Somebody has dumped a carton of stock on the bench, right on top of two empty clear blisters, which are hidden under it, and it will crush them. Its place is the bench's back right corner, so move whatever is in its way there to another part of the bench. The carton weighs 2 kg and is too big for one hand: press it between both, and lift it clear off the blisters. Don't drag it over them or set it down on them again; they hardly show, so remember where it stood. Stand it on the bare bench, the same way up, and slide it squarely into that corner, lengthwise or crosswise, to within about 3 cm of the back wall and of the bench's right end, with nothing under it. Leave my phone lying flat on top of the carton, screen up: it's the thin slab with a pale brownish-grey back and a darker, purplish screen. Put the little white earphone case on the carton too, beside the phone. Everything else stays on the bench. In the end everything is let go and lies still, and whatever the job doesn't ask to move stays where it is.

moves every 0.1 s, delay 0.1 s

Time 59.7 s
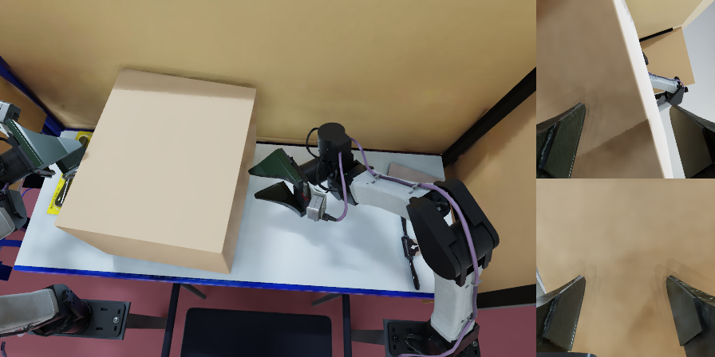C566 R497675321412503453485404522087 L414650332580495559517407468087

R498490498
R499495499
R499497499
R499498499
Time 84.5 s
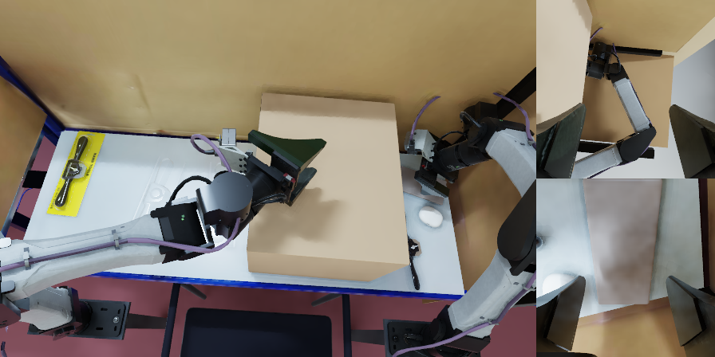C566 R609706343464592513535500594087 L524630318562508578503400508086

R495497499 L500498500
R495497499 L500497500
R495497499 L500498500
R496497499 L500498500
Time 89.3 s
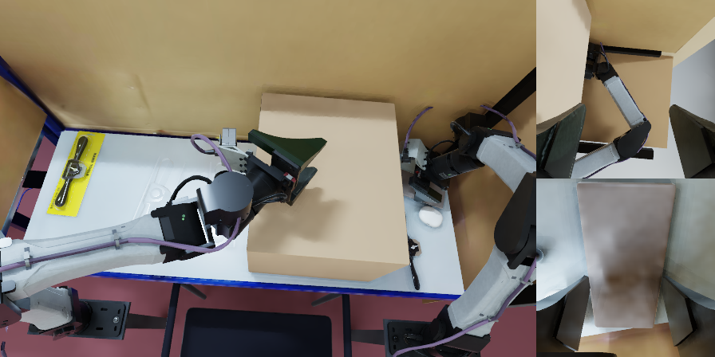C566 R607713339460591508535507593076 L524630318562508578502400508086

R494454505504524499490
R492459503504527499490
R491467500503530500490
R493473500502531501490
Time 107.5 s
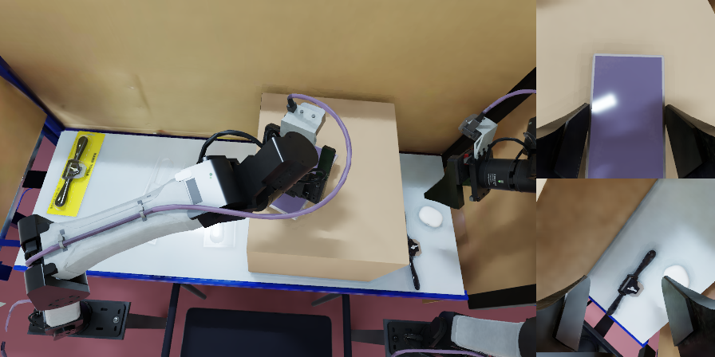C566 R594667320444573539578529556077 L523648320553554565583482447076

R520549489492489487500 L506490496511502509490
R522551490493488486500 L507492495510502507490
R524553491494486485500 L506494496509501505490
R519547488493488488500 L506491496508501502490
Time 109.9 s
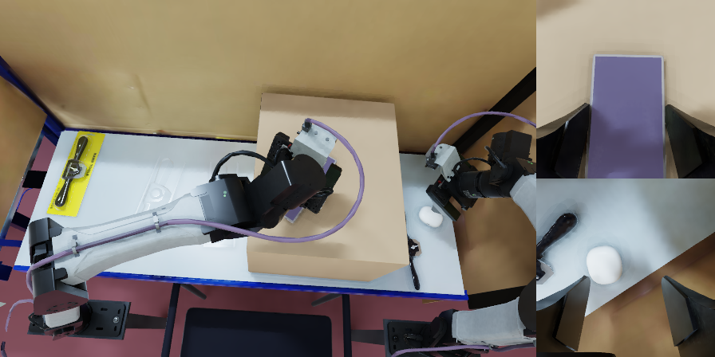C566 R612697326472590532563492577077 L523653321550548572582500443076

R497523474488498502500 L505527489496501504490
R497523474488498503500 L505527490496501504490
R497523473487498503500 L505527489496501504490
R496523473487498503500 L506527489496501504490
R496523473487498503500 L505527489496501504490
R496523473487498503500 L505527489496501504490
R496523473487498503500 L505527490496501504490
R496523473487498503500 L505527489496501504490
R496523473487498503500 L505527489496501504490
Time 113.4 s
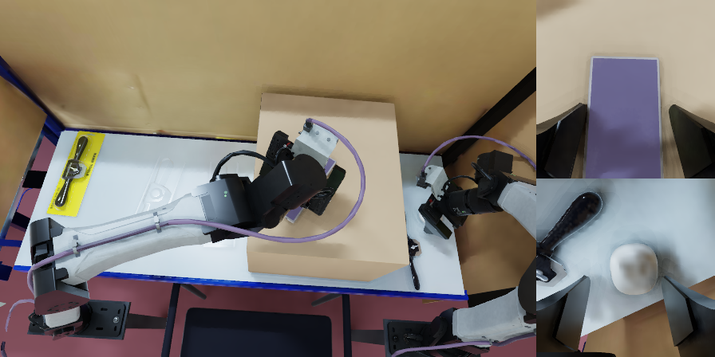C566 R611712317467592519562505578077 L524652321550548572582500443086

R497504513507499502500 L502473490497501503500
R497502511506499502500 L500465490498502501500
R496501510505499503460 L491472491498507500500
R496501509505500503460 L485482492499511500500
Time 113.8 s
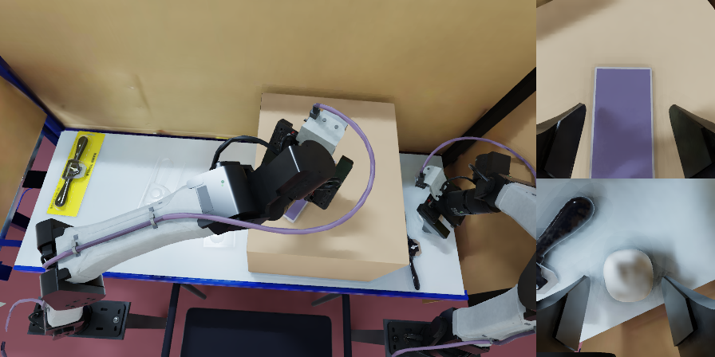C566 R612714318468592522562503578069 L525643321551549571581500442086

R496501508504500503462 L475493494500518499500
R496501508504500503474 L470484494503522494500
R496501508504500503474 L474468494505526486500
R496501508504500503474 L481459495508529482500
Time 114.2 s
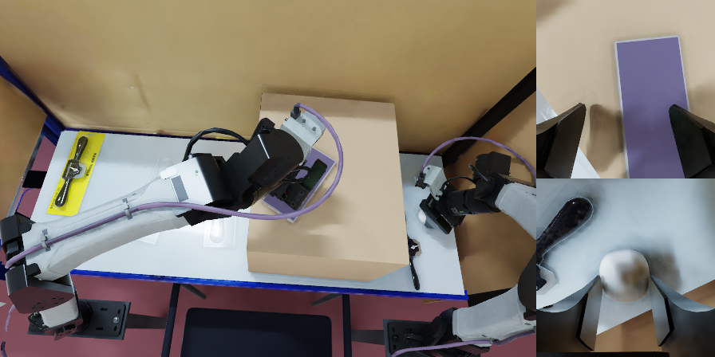C566 R612714318468592522562503579049 L513650322555557561573503432086

R495493507504500503490 L486463494508531482500
R494485507504500503490 L487469492508532484500
R494470505503500502490 L490471490508531485500
R494456506504500502490 L493471488508529486500
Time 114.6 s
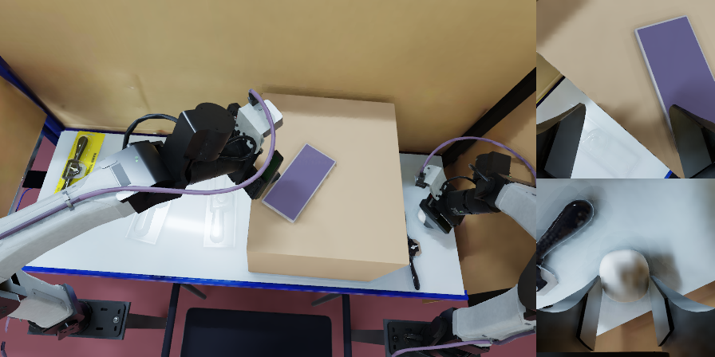C566 R611713318467592522562503579049 L501647325572551548557497418086

R493442506505500501490 L494470486508527486500
R492435505505500501490 L494471485508525487500
R490436500503500502490 L493473485507524487500
R488440495 L492474486507523488500
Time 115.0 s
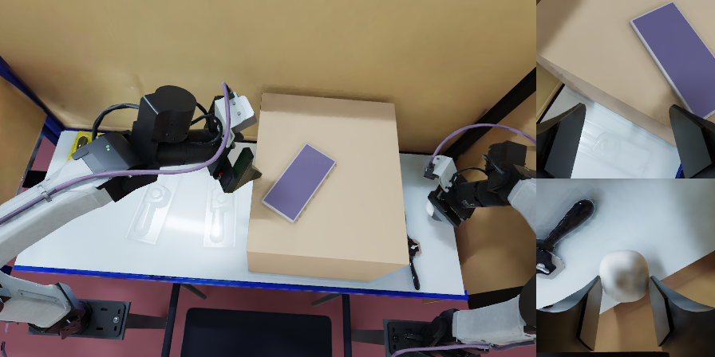C566 R612701320468591526562499579049 L495646326583544533539495408086

R488452493499500503490 L495475486507520489500
R486452492499500503490 L495477485507520490500
R484449492500500503490 L493478485507520490500
R483442493501500503490 L489479486507521490500
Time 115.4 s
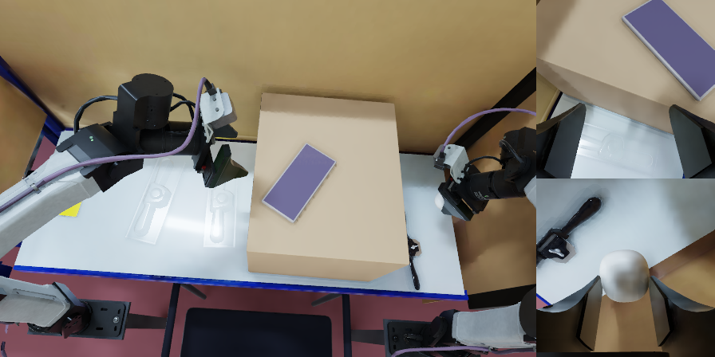C566 R611689320468591525562500579049 L491645327590539520524494403086

R485448494502501503490 L492479486506518491500
R482448492502501503490 L495484484506517492500
R479449489501501504490 L497490483505517493500
R475444489501500505490 L495497485505517493500
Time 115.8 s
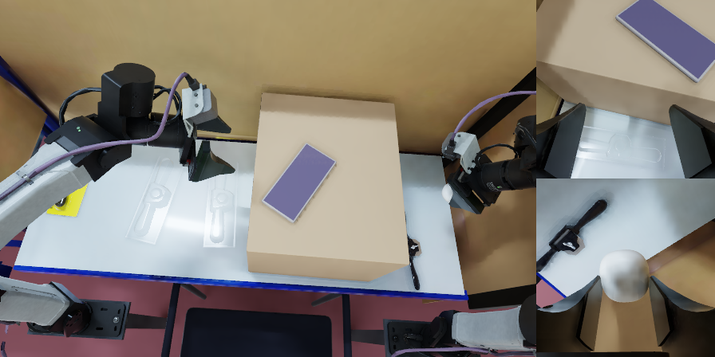C566 R610676320467591526561500579049 L486644327594534510512496401086

R479452490502501505490 L496497487504514494500
R476452487502501505490 L500503488503512495500
R472453485502501506490 L504508489503511495500
R468446486504501506490 L505516491503510496500
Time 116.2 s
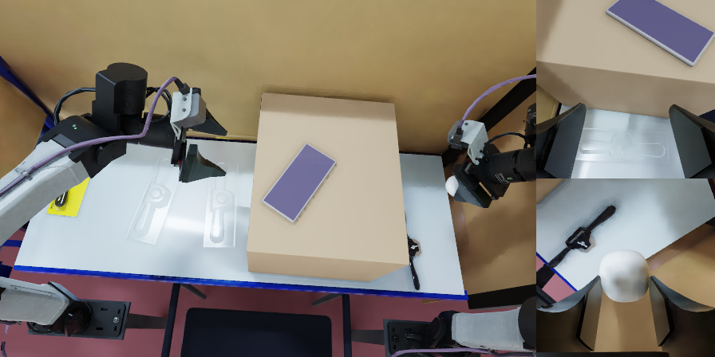C566 R606665320466590526561500579049 L483646327595531502503497400086

R472453487504501506490 L505513493502508496500
R471454485504502506490 L508518496502506496500
R468455484503502507490 L510524498502505496500
R463452484503501507490 L511532499502505497500
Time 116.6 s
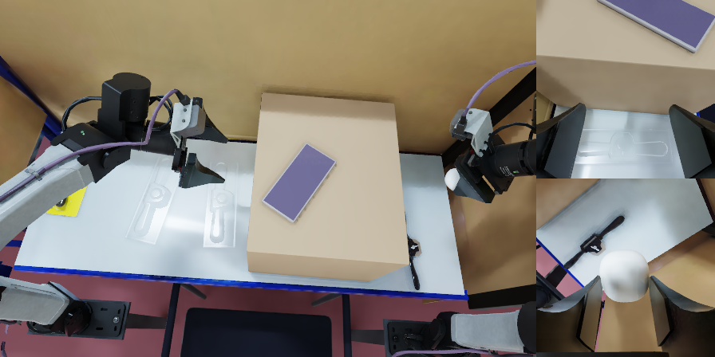C566 R599654318463589528561500579049 L483653326595530499499498400086

R457455483503501506490 L513535500502505497500
R454462482502502506490 L514534500503504496500
R455470481501503505490 L514530499503504496500
R457475482502504503490 L514525498503504496500
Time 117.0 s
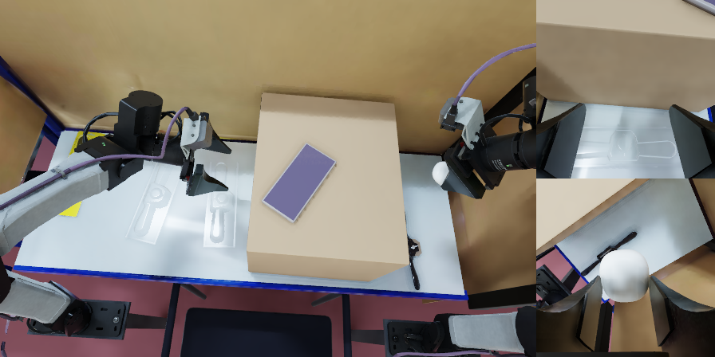C566 R587645317459587529559501581049 L484667327595531498499497400086

R458479484503505501490 L514520499503504496500
R457482486503506500490 L513519498503504496500
R472483492504506500490 L512512497502504497500
R473484497506507500490 L511507495502504497500
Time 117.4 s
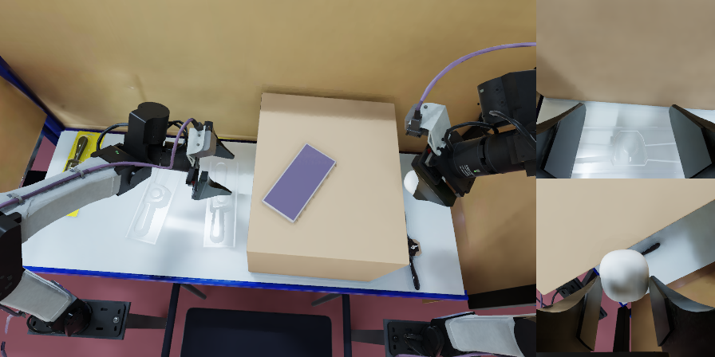C566 R572644311458588522557506582049 L485676329595530499499498400086

R468484500508507501490 L511503494501504497500
R458485500508506501490 L511505493501504497500
R465485502509505502490 L510506492500504498500
R467487505508507502490 L510505491499504498500
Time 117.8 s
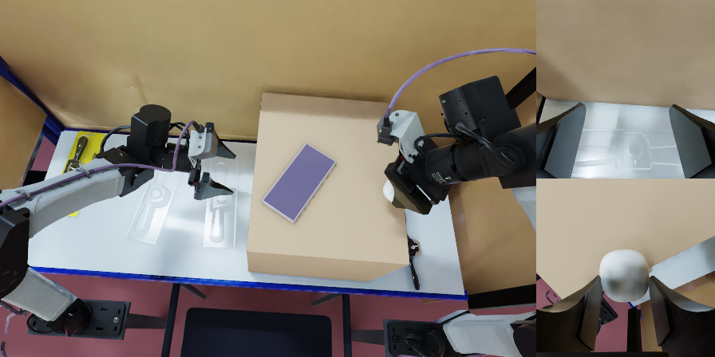C566 R562644307460589521557506582049 L485677330596529499499500400086

R463489507508507501490 L510501491499504498500
R457491506507506501490 L509500491499504498500
R457496507507506501490 L509501490499504499500
R464500508506507502490 L509501490498504499500
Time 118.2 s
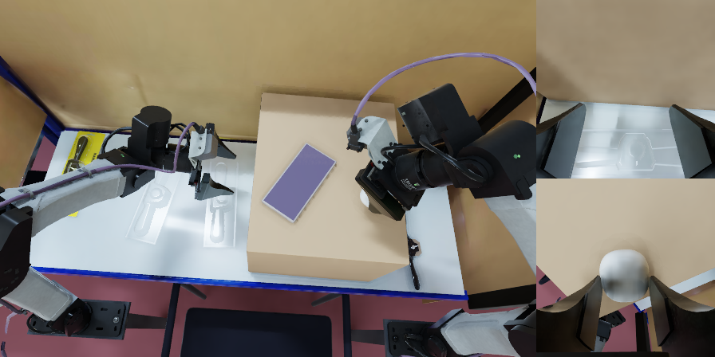C566 R551645305463591521557505582049 L485678330596528499499501400086

R476497510507507502490 L509501490498504499500
R484502511507506502490 L509501490498504499500
R490507511506505501490 L509501490498504499500
R491510510505504501490 L509501490498504499500
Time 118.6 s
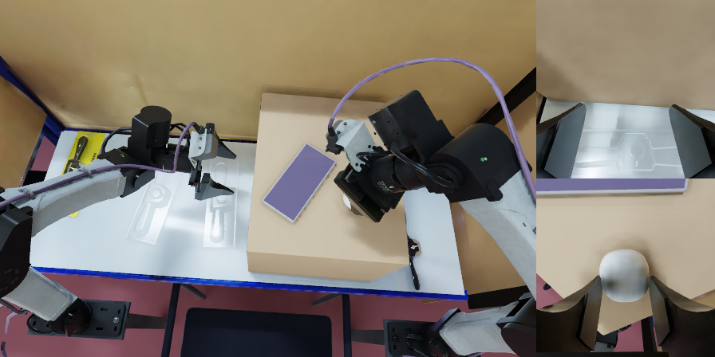C566 R545648306465591522559503581049 L485678330596528499499501400086

R491507508505503502490 L508501491498503499500
R491503508506503503490 L505499494
R491501508506503503490 L502499497
R492500507507502503490 L501499498
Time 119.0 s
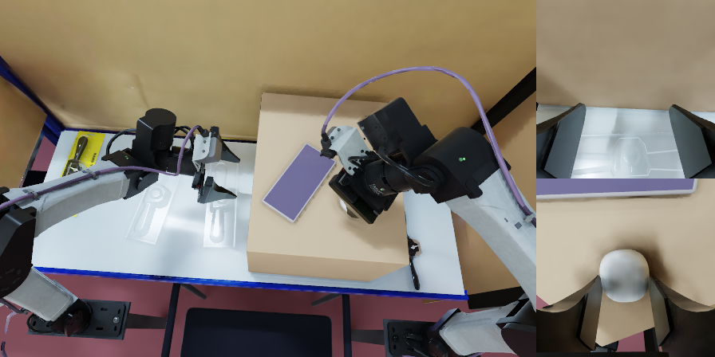C566 R545653306468593520560504580049 L487678328596528497496500400086

R492500507506502502490
R492502507506502502490 L501500498
R492505507505502501490
R492504507505502501490
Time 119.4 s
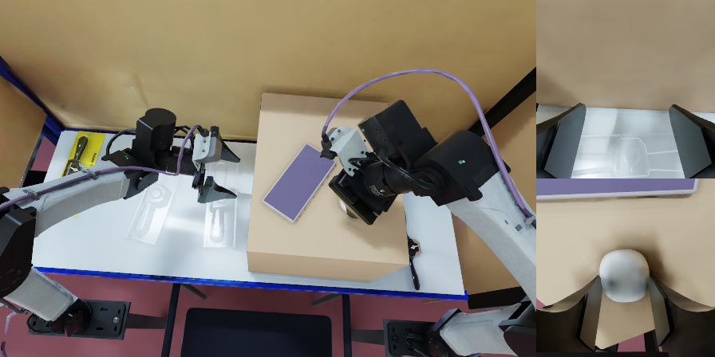C566 R545654306467592521560503580049 L487678328596528497497500400086

R492504507504502501490
R492504507504502501490
R492504507504502500490
R492504507504502500490
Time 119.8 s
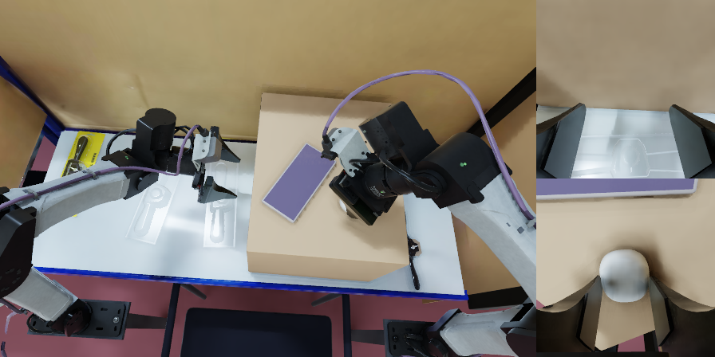C566 R545654306467592522560503580049 L488678328596527496496500400086

R492504507504502500490
R492504507504502501490
R492504507504502501490
R494500506504502501528
R495496505503502500528
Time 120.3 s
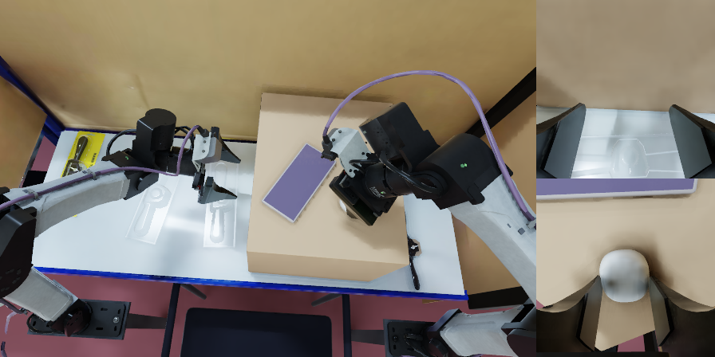C566 R545654306466592522560503580051 L488678327596527496496499400086

R496490505504502501524
R499485508505503501500
R503469508506503503500
R507455506507504504500
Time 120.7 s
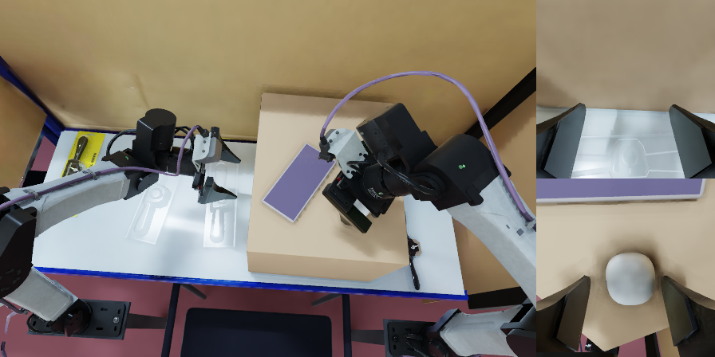C566 R544653305465591522559503580076 L488678327596527496496499400086

R521455505508509505500
R534465502506514503500
R546481501503518501500
R550485500504520502500
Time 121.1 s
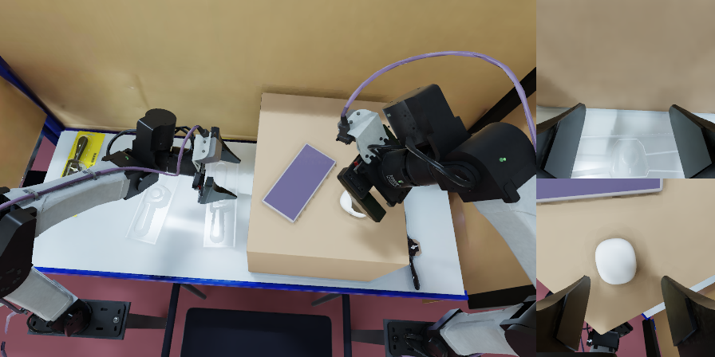C566 R549643308464589529565502576076 L488678327596527496496499400086

R546488499505520502500
R545492499505520501500
R544493502505521501500
R541495504505520501500
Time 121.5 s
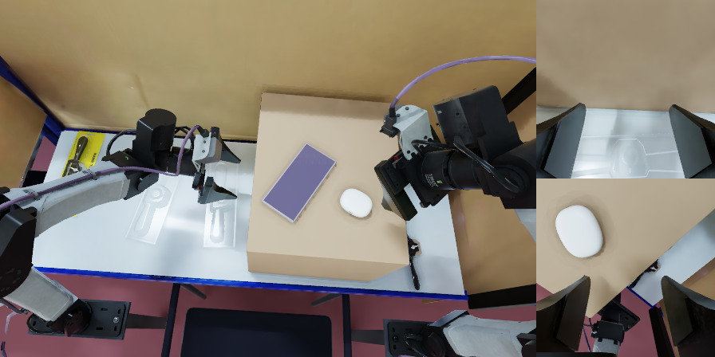C566 R563642308469588535578502562076 L488678327596527496496499400086

R542496505505521501500
R542497505505521501500
R537496506506519501500
R535501508505519500500
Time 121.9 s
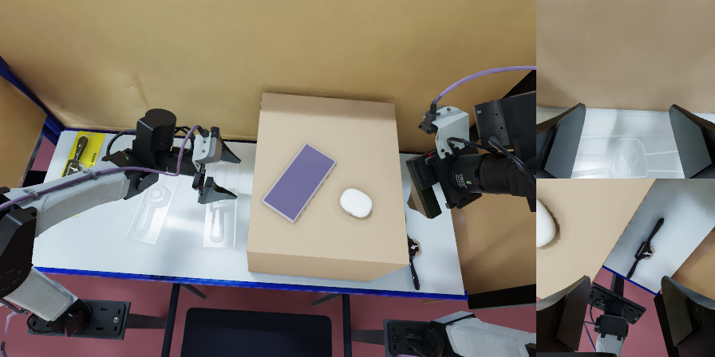C566 R577644308477589539589503545076 L488678327596527496496499400086

R534507509504520499500
R529507510504517499500
R527512512503518498470
R526516513502518498470
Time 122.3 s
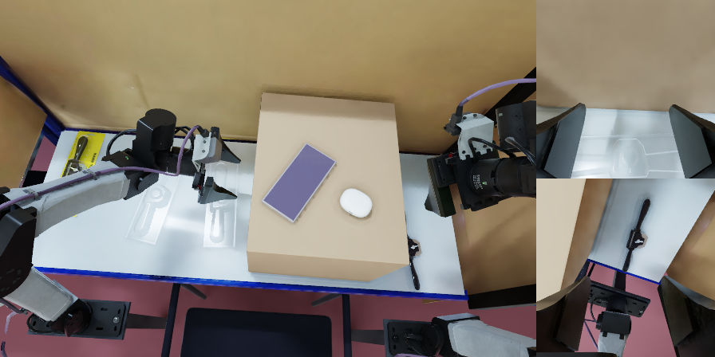C566 R588649307485592537595504530070 L488678327596527496496499400086

R524517513502517498482
R521521513502516497500
R517526515502515497500
R515528515501513497500
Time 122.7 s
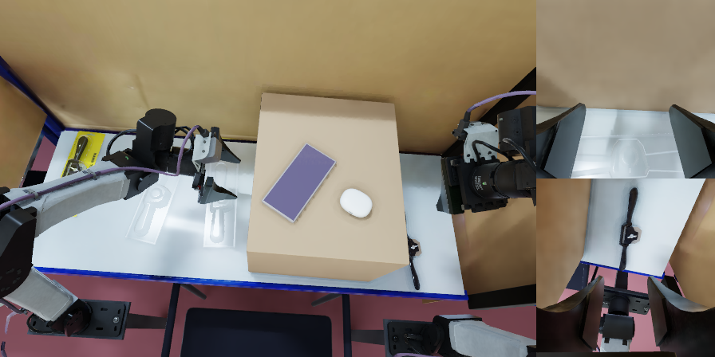C566 R594658307491594532599504516046 L488678327596527496496499400086

R512531515502511497500
R508534517503509497500
R505538516502507497500
R505524517504506497500
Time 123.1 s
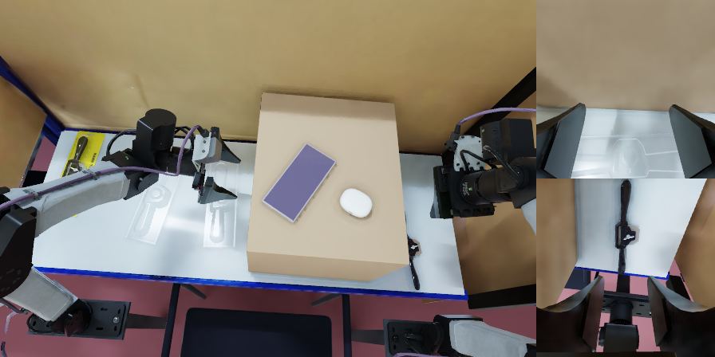C566 R596671307494596526600504509046 L488678327596527496496499400086

R503524518505505497500
R502528517506505497500
R500538514503504497500
R500530514503504497500
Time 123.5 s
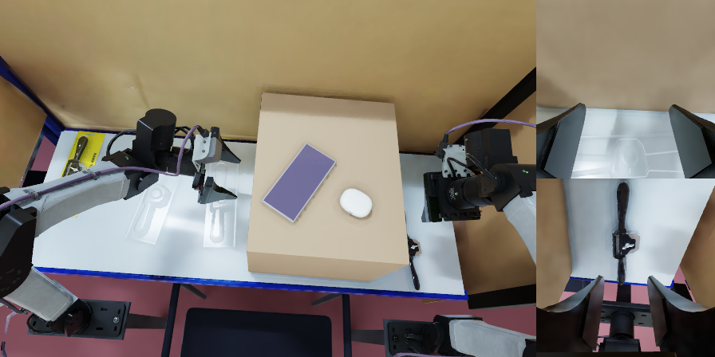C566 R597682308495597523600503507046 L488678327596527496496499400086

R500528517505503497500
R499526518506503497500
R498527515505503497500
R497524515504502497500
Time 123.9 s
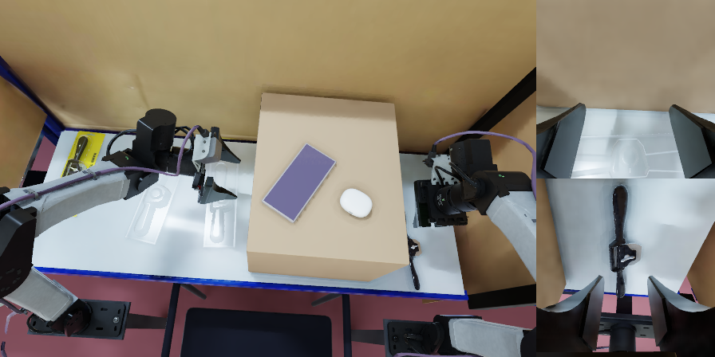C566 R597693308496598520600503505046 L488678327596527496496499400086

R498516515505502498500
R498512515506502498500
R499511513506502498500
R498510511505502498500
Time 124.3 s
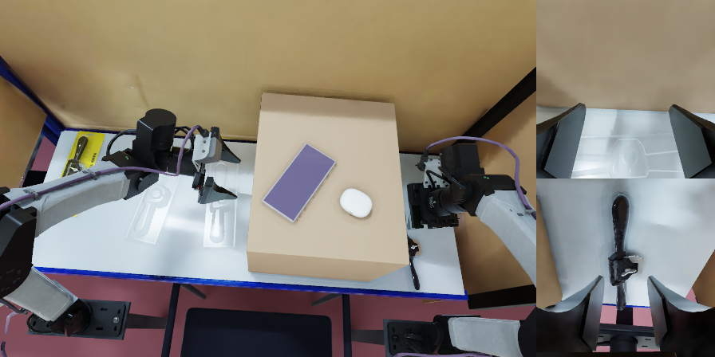C566 R596699309496598519600503505046 L488678327596527496496499400086

R498509510504502498500
R498508510504502498500
R498507510504502497500
R498507509504502497500
